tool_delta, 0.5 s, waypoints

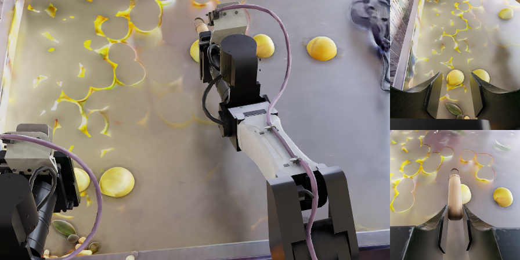R 44 745 709, -23 17 96, 97 0 23, 23. L -211 703 421, 0 22 98, 100 0 0, 47. Camera 852, 1 82 57, 100 -2 0

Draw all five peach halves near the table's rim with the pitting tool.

R475517535497491500477 L500500500500500500501
